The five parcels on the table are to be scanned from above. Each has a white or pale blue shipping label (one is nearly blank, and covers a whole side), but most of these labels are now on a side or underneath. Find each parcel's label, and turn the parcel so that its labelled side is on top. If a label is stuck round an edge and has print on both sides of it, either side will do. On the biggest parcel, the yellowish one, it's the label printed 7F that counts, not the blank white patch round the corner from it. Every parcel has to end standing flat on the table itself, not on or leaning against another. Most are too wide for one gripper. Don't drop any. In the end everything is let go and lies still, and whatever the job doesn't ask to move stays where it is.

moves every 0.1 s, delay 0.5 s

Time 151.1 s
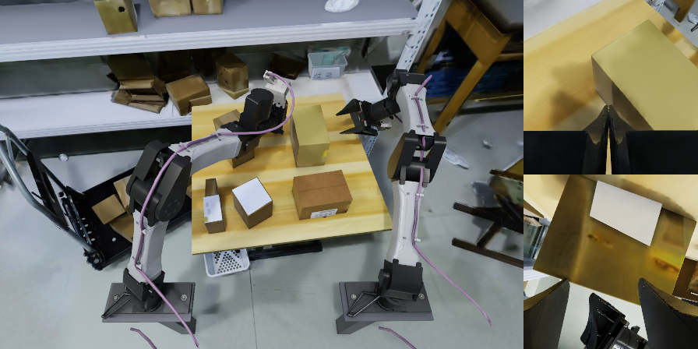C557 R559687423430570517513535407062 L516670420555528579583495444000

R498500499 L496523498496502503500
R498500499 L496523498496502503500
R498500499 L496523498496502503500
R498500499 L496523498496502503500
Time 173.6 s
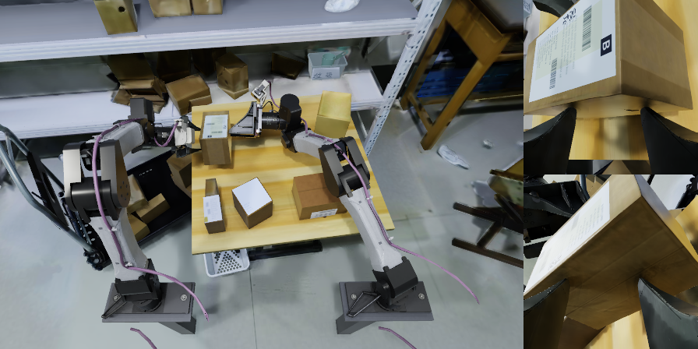C557 R470684413400498498497581559062 L451684404588538527501556417059

R482517483506494501500 L523510489503510491500
R488521488503495500500 L518515490501508493500
R487515487502495500500 L519507490500508493500
R487507487502495501500 L519500490500508493500
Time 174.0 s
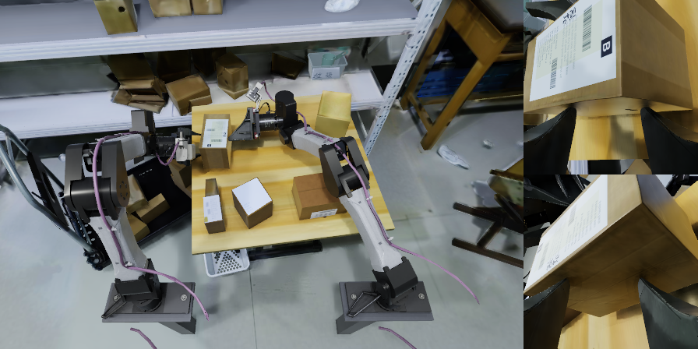C557 R469689412401506492499570571062 L450690404589534530497571429059

R487503487502496501500 L519498490499508494500
R487503487501496500500 L519498490499508494500
R487503487501496500500 L519498490499508494500
R487503487501496500500 L519498490499508494500
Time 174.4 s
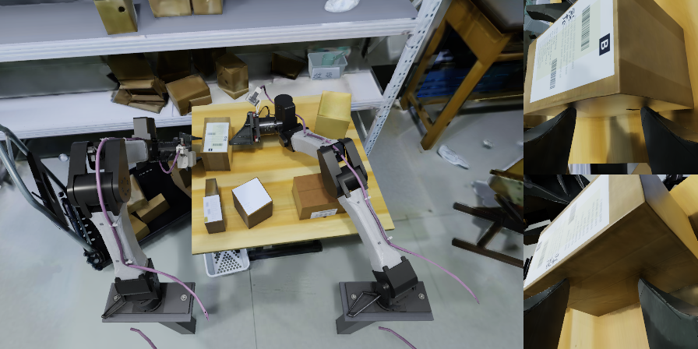C557 R469694412401507491498568574062 L450694405589533531497573431059

R487503487501496500500 L519498490499508494500
R487503487501496500500 L519498490499508494500
R496494494500498500500 L514486496501506495500
R504485501499500500500 L509474502503504496500
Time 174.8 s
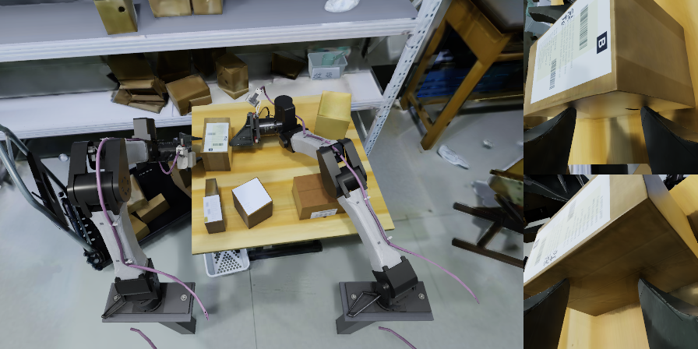C557 R469695412401506491497567574062 L450694405590532531497573432059

R511491502498500499500 L503475505504503497500
R518496502497501499500 L498477509507502498500
R523492503 L491482509506502498500
R527488502501501500500 L486486507503502497500
R523459509503502501500 L485477509502499497500
R517433514503504501500 L487470511501497496500
R514412512499506500500 L490466511498495495500
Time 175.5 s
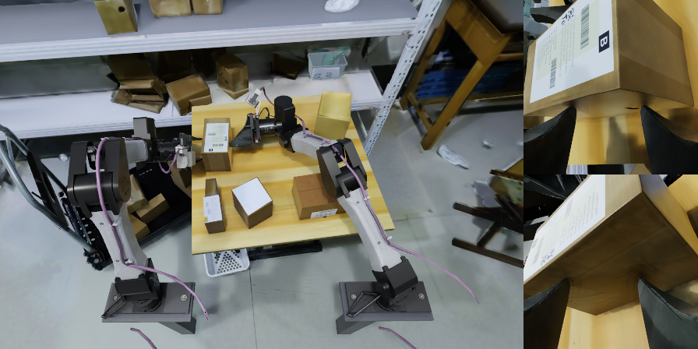C557 R469696411401507490498569573062 L450694404590532530497572430059

R512395510498507500500 L488459512495494494500
R519383508496511499500 L487448515493491493500
R526381507493514499500 L486439519493490491500
R544398507487518498500 L499436521489490490500
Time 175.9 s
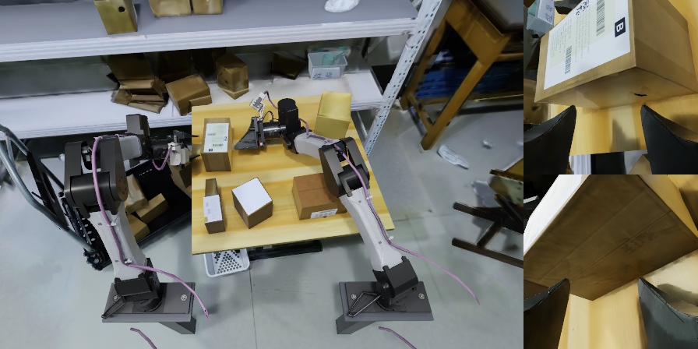C557 R473699411401510491501574567061 L446691405590531530499572430059

R558416507480521498500 L511437523485490490500
R573438507476521499500 L529455524481492490487
R581456505472520501500 L544472524478494490487
R584472504471519502500 L558483522477495489480
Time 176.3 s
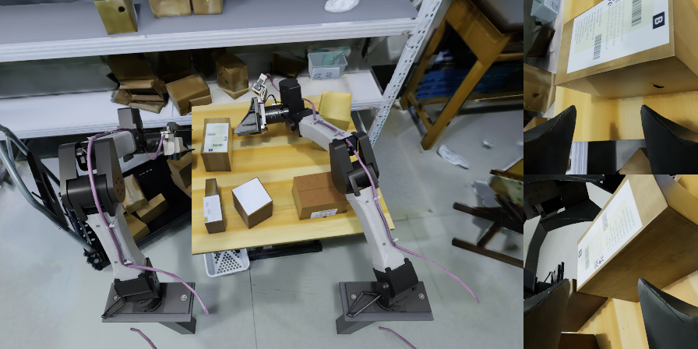C557 R475678411401515494509582556061 L442684408589529535508566425059

R585478502471519503500 L563492523476495489487
R584478499473519505500 L567500522475494489479
R582476497476520506500 L569500523476493489486
R582475496477521506500 L571499523478492488481
